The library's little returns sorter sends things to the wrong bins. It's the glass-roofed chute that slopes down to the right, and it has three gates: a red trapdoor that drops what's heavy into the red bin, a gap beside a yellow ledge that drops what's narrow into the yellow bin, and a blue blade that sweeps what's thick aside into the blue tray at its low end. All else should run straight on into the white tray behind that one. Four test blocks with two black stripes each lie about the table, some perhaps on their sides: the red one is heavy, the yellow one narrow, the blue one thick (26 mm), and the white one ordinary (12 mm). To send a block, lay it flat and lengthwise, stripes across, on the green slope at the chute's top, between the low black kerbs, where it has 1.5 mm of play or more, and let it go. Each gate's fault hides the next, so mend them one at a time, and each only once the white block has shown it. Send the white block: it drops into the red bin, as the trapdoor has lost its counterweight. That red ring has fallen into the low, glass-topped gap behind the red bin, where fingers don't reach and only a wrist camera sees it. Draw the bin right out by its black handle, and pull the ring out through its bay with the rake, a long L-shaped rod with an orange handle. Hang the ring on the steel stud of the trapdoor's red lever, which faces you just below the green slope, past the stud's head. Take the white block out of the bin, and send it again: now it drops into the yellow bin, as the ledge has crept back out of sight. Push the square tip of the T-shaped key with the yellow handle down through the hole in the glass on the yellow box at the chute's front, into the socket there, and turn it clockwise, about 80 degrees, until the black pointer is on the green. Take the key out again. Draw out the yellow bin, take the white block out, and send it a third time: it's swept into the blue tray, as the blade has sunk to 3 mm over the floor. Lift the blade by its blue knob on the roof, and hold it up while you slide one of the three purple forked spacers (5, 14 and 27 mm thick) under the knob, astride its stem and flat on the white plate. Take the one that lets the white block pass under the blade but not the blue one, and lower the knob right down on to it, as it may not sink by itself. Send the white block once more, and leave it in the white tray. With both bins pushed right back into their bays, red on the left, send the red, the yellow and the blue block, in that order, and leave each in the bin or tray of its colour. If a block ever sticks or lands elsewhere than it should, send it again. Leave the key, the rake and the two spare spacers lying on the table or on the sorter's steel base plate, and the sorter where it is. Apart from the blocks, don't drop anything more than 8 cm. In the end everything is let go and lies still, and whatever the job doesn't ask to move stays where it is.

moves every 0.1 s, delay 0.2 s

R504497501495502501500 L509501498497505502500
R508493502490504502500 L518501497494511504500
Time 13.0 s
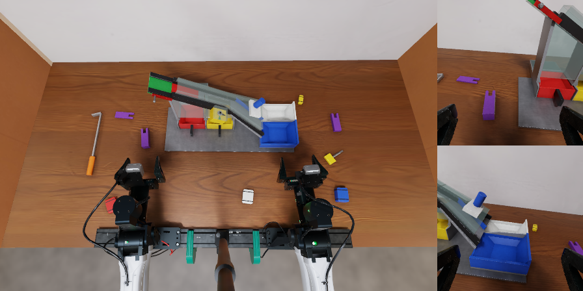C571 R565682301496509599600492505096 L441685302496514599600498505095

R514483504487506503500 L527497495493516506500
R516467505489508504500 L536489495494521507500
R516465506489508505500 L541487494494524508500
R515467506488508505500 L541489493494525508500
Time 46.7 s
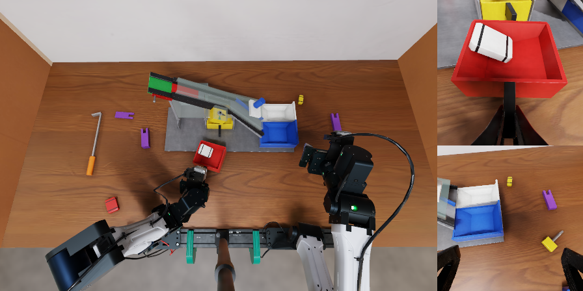C571 R581671305514565574598500482096 L490714295533552579594492466010

L560449490509518483491
L567440489510519481491
L553447495509514483491
L553446492509514484491
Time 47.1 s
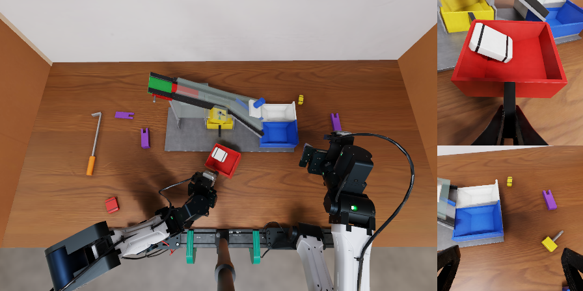C571 R581671305514565574598500482096 L501708290549546574587485452010

L554449489508515486491
L563445485509518486491
L557462487509517493491
L546482489508516500491
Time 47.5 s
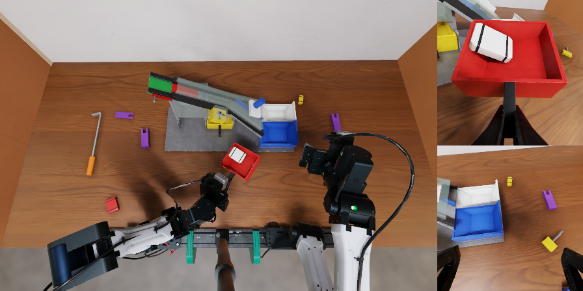C571 R581671305514565574598500482096 L515697287563534570578477441010

L526506495506513508491
L513516499504510511491
L508515502504508510491
L501519503503507510491
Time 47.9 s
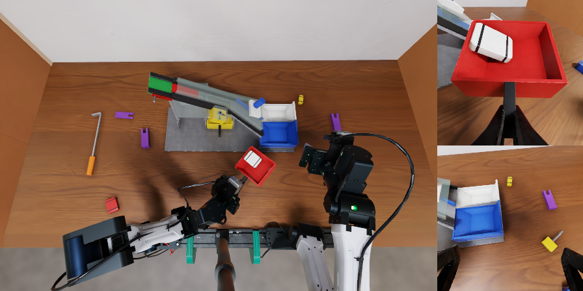C571 R581671305514565574598500482096 L523698284569535564572481433010

L494523505502505511491
L491524504501504511491
L496516503501504508491
L499512503501505505491
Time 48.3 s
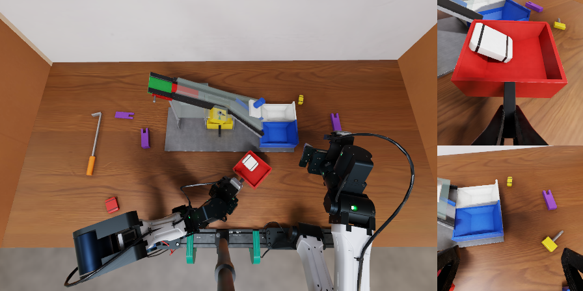C571 R581671305514565574598500482096 L520708284565546561571493430010

L500511503501505504491
L500511503501504503491
L502508502501504502491
L504504503502504501491
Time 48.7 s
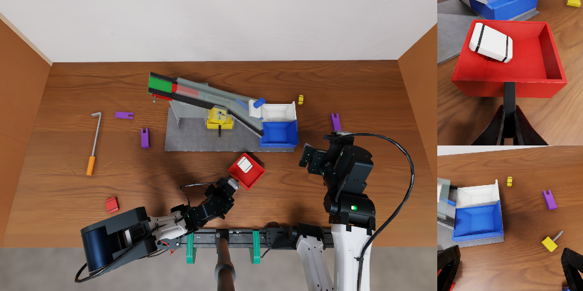C571 R581671305514565574598500482096 L516715284560552560571498430010

L505500503502504500491
L507500503502503499491
L508501503502503498491
L508503503501503498491
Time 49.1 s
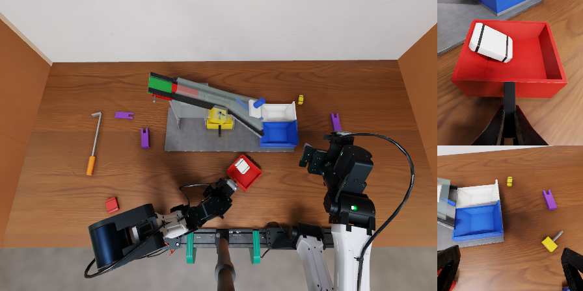C571 R581671305514565574598500482096 L515719284559554560571501429010

L506504503501503499491
L506502502501503499491
L506501502501503499491
L506500502501503499491
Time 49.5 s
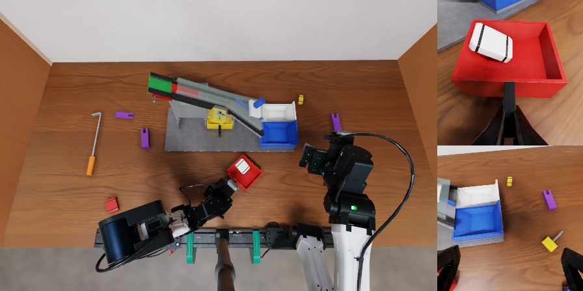C571 R581671305514565574598500482096 L515720285559554560571501429010

L505500501501503500491
L505499501501503500491
L505499501501503500491
L505500501500503500491
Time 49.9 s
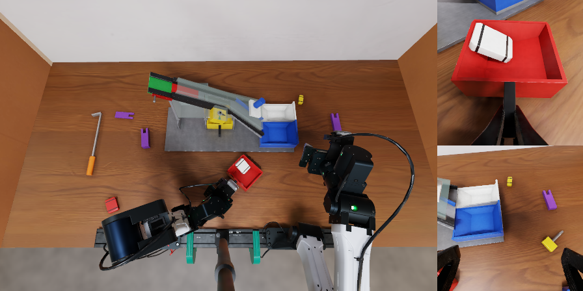C571 R581671305514565574598500482096 L515720285560553560571501429010

L504499501
L504499500
L504499500
L504499500
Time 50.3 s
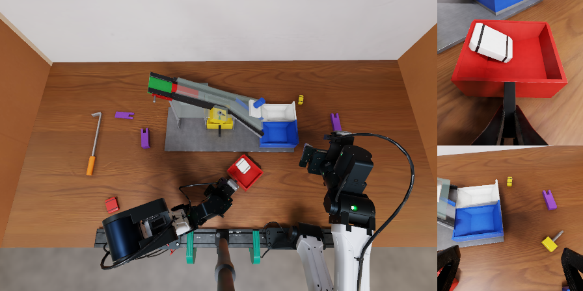C571 R581671305514565574598500482096 L516721285560553560570501429010

L503499500
L503499500
L502499500
hold
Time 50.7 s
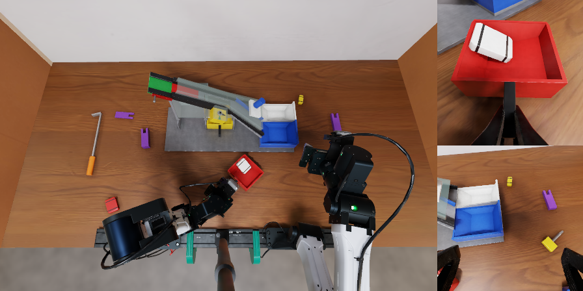C571 R581671305514565574598500482096 L516720285561553559569501428010

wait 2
L501499500500500499528
L500499500500500499528
L500500500500500499519
L497503499
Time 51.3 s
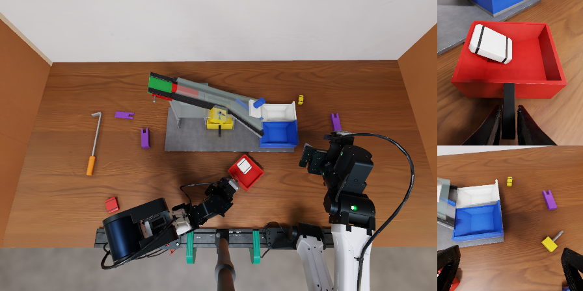C571 R581671305514565574598500482096 L517720285561552559569501428027

L497504499
L496504499
L496504499
L496503499
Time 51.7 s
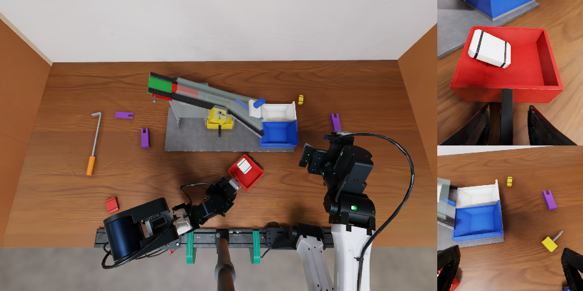C571 R581671305514565574598500482096 L517719286562551559569500428036

L496503499
L496503499
L497503499
L498502500
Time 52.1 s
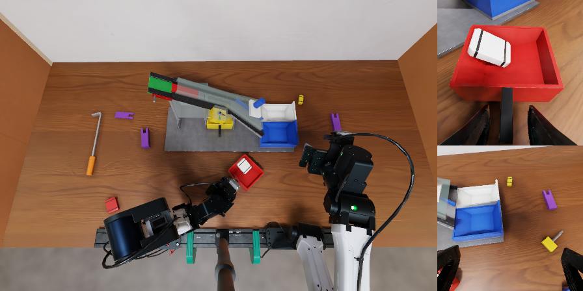C571 R581671305514565574598500482096 L517720285562551559569500428036

hold
hold
hold
hold
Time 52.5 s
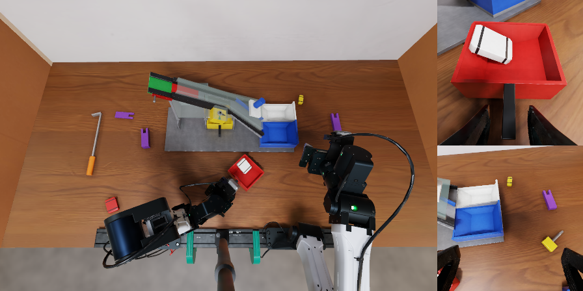C571 R581671305514565574598500482096 L517720285561552559569501428036

L494488498500499501500
L489477496500498502500
L480462503501495503505
L474456510501491504505
L470459518501489504508
L474458523503488501506
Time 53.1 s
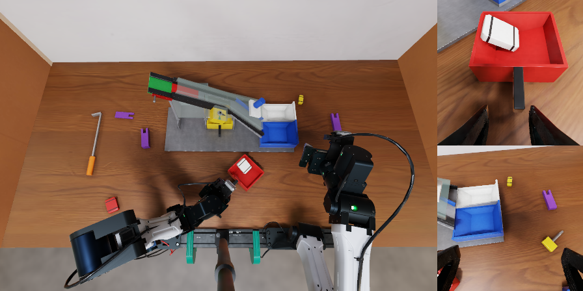C571 R581671305514565574598500482096 L509718283554562557570505429040

L473462524503489501500
L485471517504493500500
L484473515503495500500
L477476514501495501500
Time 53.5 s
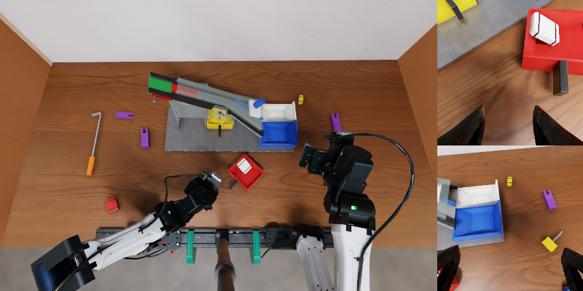C571 R581671305514565574598500482096 L496710288541567562578509438046

L470474517501494501500
L484474513502498499500
L484477512502499499508
L478480511500499500508
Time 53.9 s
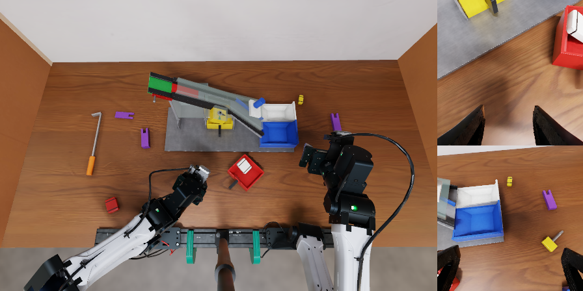C571 R581671305514565574598500482096 L485707292532570564584511446046

L470479513500498500500
L483478510
L484479510503502498500
L477482510502501499500
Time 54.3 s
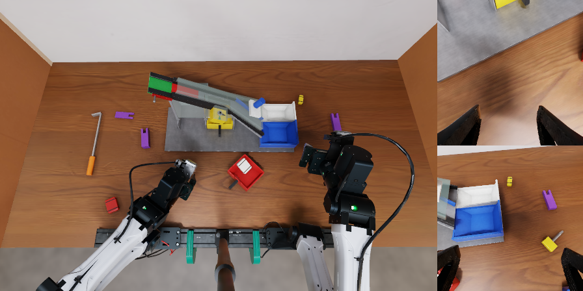C571 R581671305514565574598500482096 L474706295525573564587511453053

L469482512501500500500
L483482510502503499500
L484482510503504499507
L477485510502503499507
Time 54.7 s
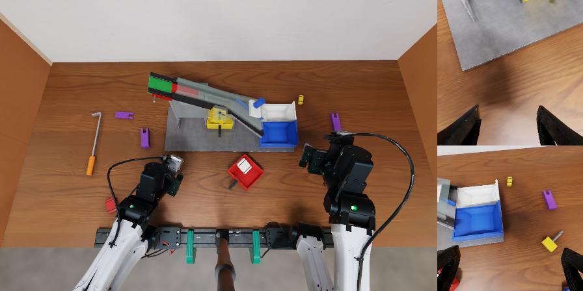C571 R581671305514565574598500482096 L464705297520575563590510458053

L468485512502501499500
L482485510503504499500
L483487509503505499500
L477487510503504499500
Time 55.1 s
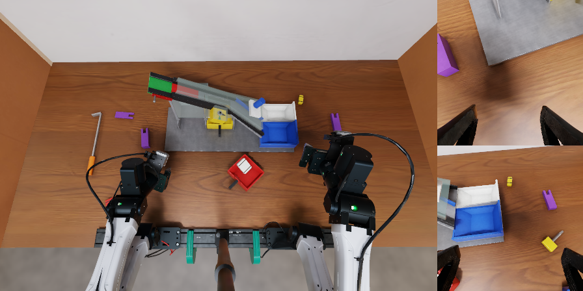C571 R581671305514565574598500482096 L452703300517575563593509464059

L467488513503501499500
L480487511504504500500
L480487512505504500506
L473487514505503500506
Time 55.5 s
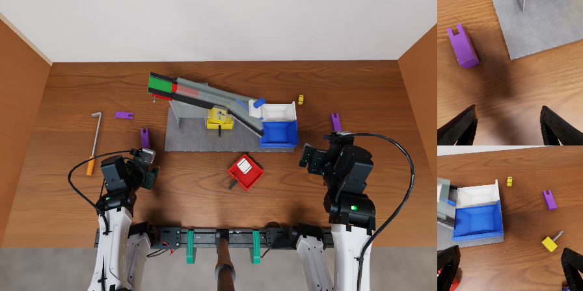C571 R581671305514565574598500482096 L441705301516577561594507468059

L464488516505500500500
L476487514506502501500
L476488513506503501500
L469489514506501500500
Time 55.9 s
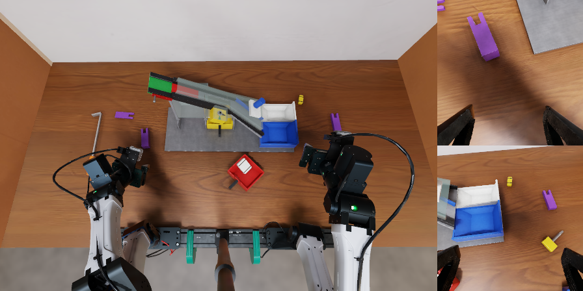C571 R581671305514565574598500482096 L431706303515578561596504472064

L461491515506499500500
L473490513506501501500
L473490513506501501500
L467491513507500501500
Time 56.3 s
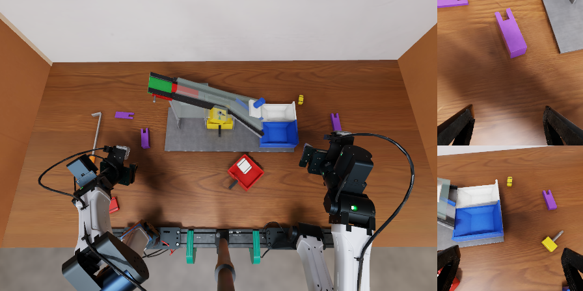C571 R581671305514565574598500482096 L420708305513578562597503476064

L459493514507498501500
L472492512506500501500
L472493511506500500500
L466493510507499500500
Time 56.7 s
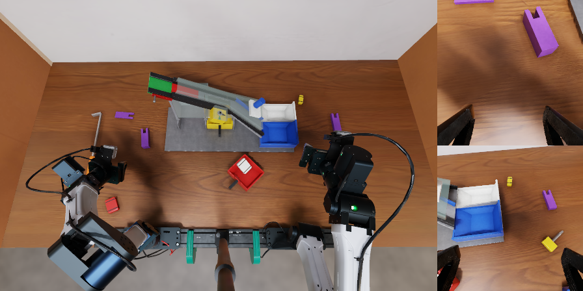C571 R581671305514565574598500482096 L409710306511576564598502481064

L457496510507497500500
L470493510506499501500
L470494509507498501500
L467494508507498501500
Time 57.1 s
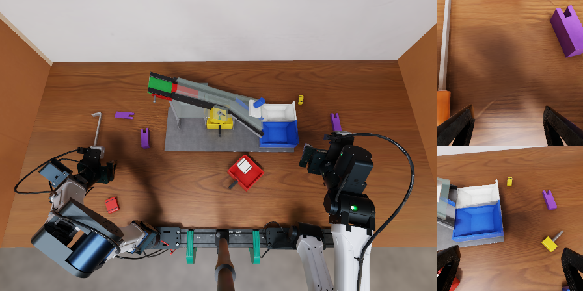C571 R581671305514565574598500482096 L398712307509575566599500486064

L463497506507496501500
L469496506506498501500
L474494506506498501500
L477493506506499501500
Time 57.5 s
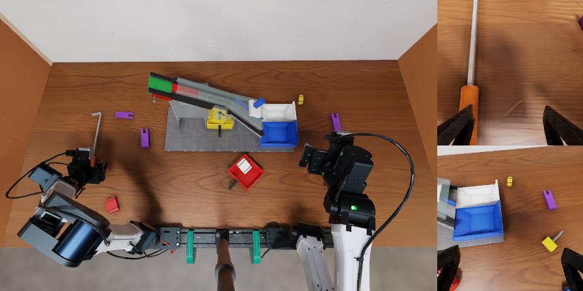C571 R581671305514565574598500482096 L388714307505572569600501493064

L480492505506499501500
L483492505506500501500
L485492506505500502500
L486492507505500502500
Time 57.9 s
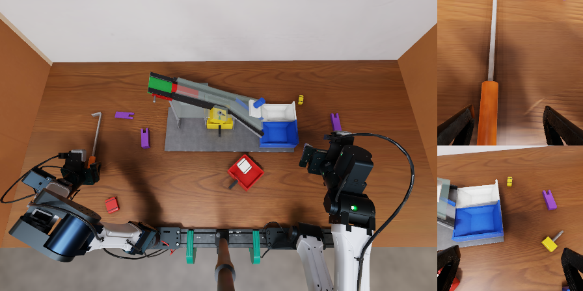C571 R581671305514565574598500482096 L382716306502571571600500497064

L486492506505500502500
L486492506504500501500
L486492505504500501500
L489491506504501501500
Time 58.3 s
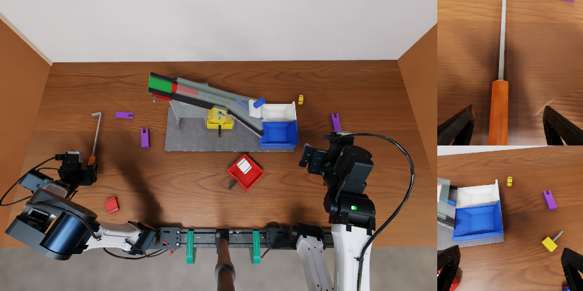C571 R581671305514565574598500482096 L379716306501569572600501498064

L493491506504501501500
L494490507504502501500
L495490507504502501500
L495490506503501501500
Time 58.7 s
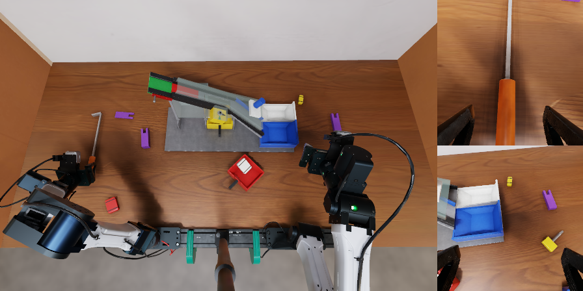C571 R581671305514565574598500482096 L377717306500569573600500499064

L495491506503501501500
L496493505
L498495503
L500498501
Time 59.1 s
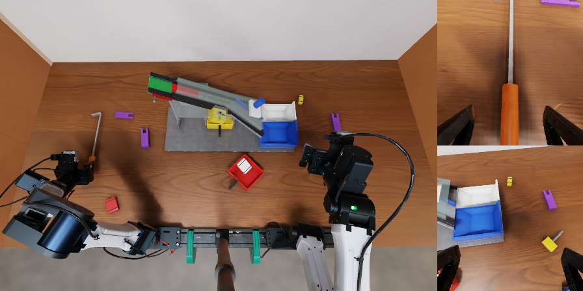C571 R581671305514565574598500482096 L376715307500567574600501499064

hold
hold
hold
L501509503
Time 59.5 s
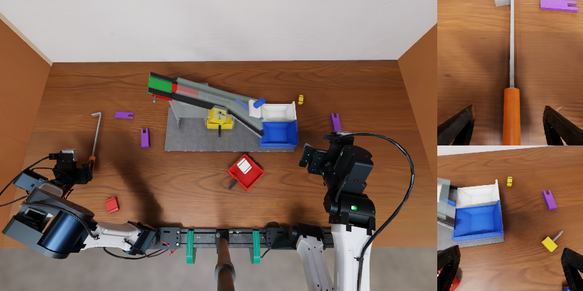C571 R581671305514565574598500482096 L375714308500566575600501498064

L501515505
L503516504
L506517503
L508517503
L510519503498500497500
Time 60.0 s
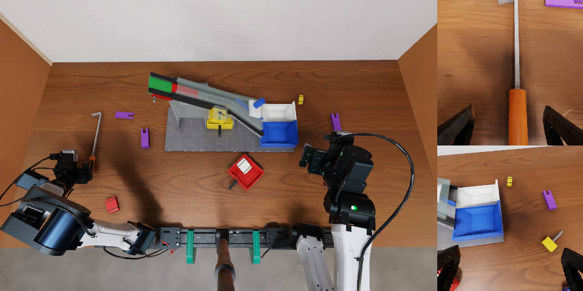C571 R581671305514565574598500482096 L373716309499565576600503499064

L512519503498501497500
L512516502498501497500
L512515502498500498500
L512515502
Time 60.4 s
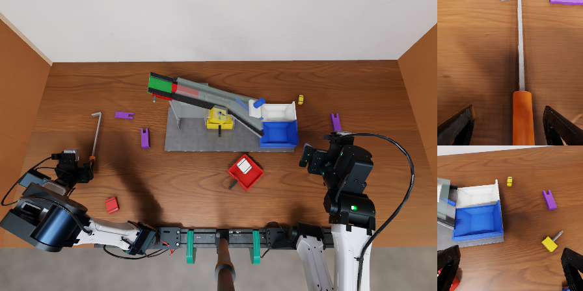C571 R581671305514565574598500482096 L373719310499565576600503499064

L512517502498500497500
L512516501497500497500
L511513500497500497500
L511510500497501498500
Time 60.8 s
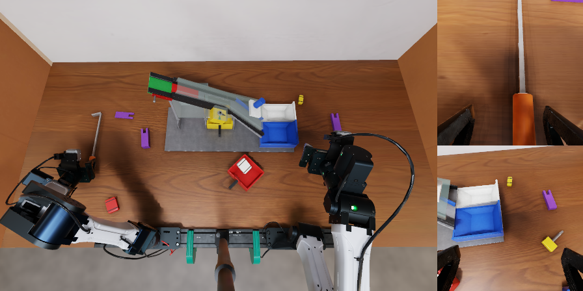C571 R581671305514565574598500482096 L373722311499564576600503499064

L510509499497500498500
L510509499
L510508499
L508507499
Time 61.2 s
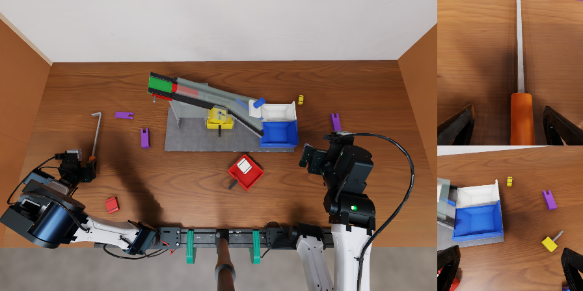C571 R581671305514565574598500482096 L374722311499565576600502499064

L503505499
L500503499
hold
hold
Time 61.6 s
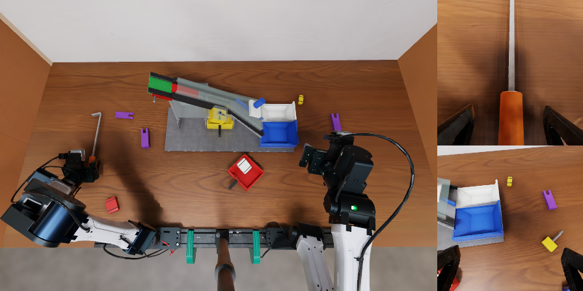C571 R581671305514565574598500482096 L376724311501566575600501498064

hold
hold
hold
L501500500501501500460
L501499500501501500460
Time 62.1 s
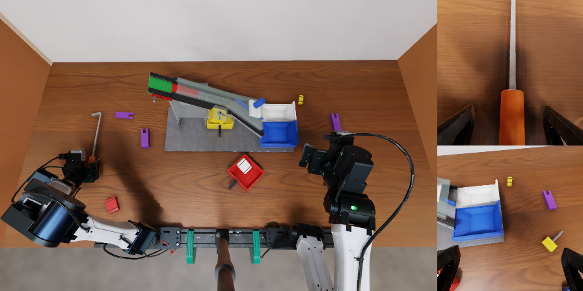C571 R581671305514565574598500482096 L376724311500567575600501499064

L501499500500501500460
L500499500501501500475
L500499500501500500481
L500499500501500500481
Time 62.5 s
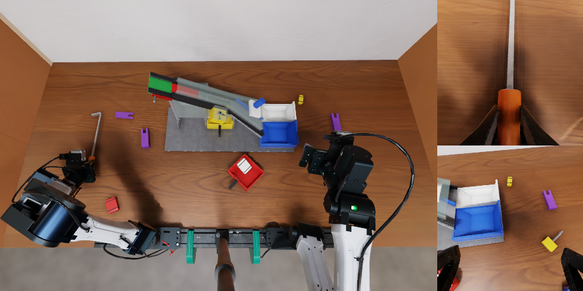C571 R581671305514565574598500482096 L376725311500567575600501499020

L500499500501500500481
hold
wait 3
L503486499500500500490
L505473498499501499490
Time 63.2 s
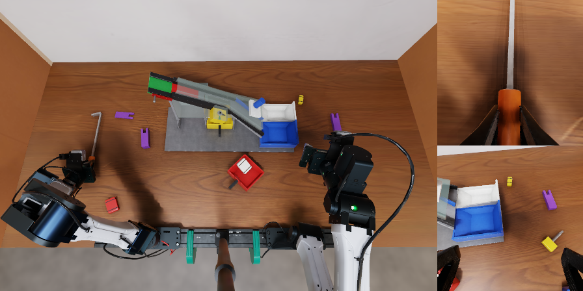C571 R581671305514565574598500482096 L376725311500566575600501499020

L518461497497501498490
L523452500496501501490
L527455503495502503490
L531465500494501502490
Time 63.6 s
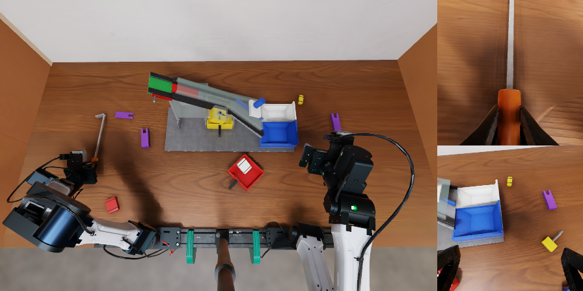C571 R581671305514565574598500482096 L382720309506569572600493498020

L533476496492499500490
L523484496493498500490
L522484495494498501490
L526483492493498501490
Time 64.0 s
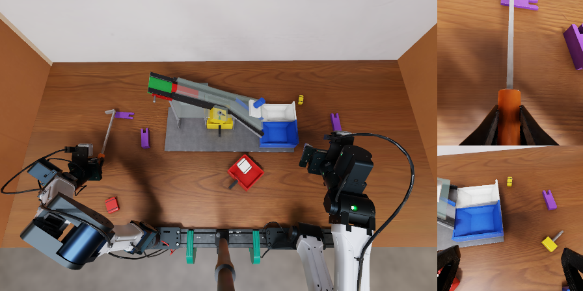C571 R581671305514565574598500482096 L394709309510573567599491494020

L534480491492498501490
L521482495494498503490
L521484492494497503490
L525486488493497502490
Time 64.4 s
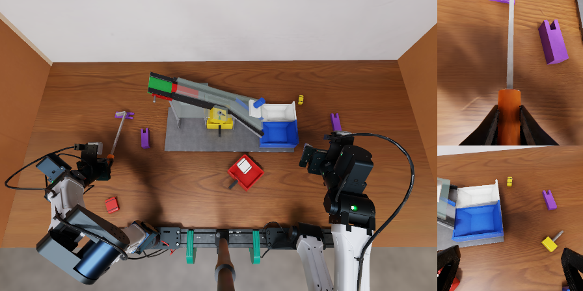C571 R581671305514565574598500482096 L405705307513578562599488494020

L532482487493497503490
L521485491495497504490
L521487489494496504490
L525489485493496503490
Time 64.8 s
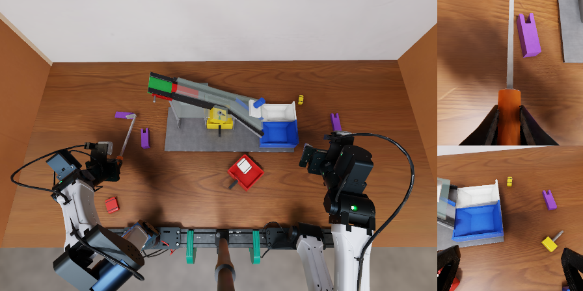C571 R581671305514565574598500482096 L415701303514581556599487493020

L531486483493496504490
L519488489496495504490
L519490487495494505490
L524492483494494505490
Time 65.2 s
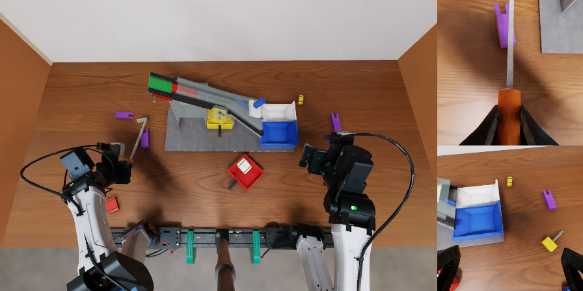C571 R581671305514565574598500482096 L426697299514585551599488493020

L530489481494495505490
L517490487497493505490
L515492487497492506490
L520493484497492507490
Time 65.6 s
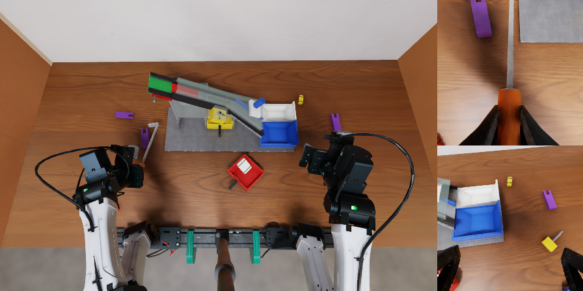C571 R581671305514565574598500482096 L438694295514588546599489492020

L527492481497492508490
L514493487498490507490
L512496488500487507490
L515497489502487509490
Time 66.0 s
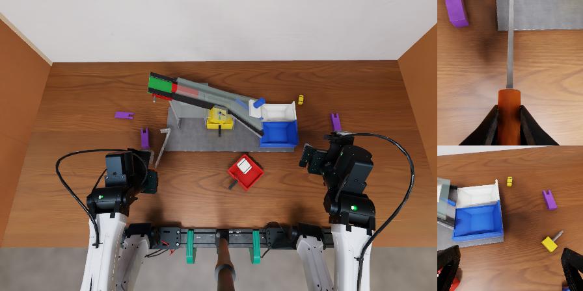C571 R581671305514565574598500482096 L449693289513590541599491489020

L523497486503488509490
L509497491504486508490
L507502497508484508490
L512506499511486509490
